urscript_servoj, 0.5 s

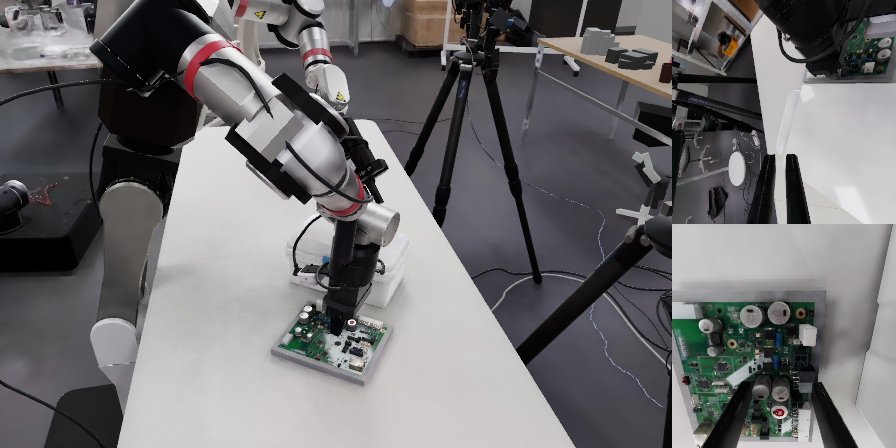R joints -62 -58 89 -84 106 -45 -8, 272 -250 37, -10 6 -99, 56 83 -1, 61. L joints -86 40 -101 -99 4 22 68, 367 -66 195, 35 -66 -67, -77 21 -61, 8. Camera 124 -1061 749, 14 85 -51, 99 -16 0
servoj([-1.0805, -1.0050, 1.5592, -1.4715, 1.8455, -0.7840, -0.1362]) # right
rq_move(78) # right
servoj([-1.5095, 0.7025, -1.7585, -1.7269, 0.0616, 0.3920, 1.1793]) # left
rq_move(231) # left

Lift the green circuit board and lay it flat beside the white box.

servoj([-1.0728, -0.9914, 1.5588, -1.4500, 1.8401, -0.7768, -0.1468]) # right
rq_move(139) # right
servoj([-1.4869, 0.7067, -1.7313, -1.7269, 0.0943, 0.3946, 1.2338]) # left
rq_move(232) # left
